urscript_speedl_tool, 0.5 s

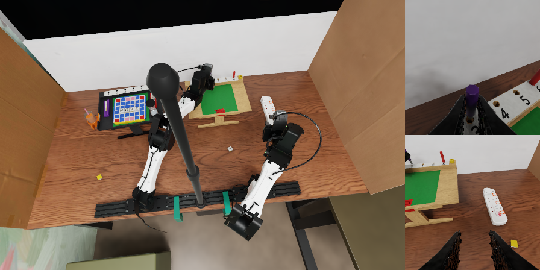R 281 760 470, 1 41 91, 100 -1 -1, 30. L 22 807 812, 36 24 90, 93 -1 -37, 10. Camera 1011, -2 88 48, 100 2 0

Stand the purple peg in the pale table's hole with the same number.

speedl(in_tool([0.000, 0.000, 0.000, 0.00, 0.00, 0.00]), a=5) # right
rq_move(173) # right
speedl(in_tool([-0.021, -0.001, 0.007, 0.00, -0.03, 0.00]), a=5) # left
rq_move(255) # left
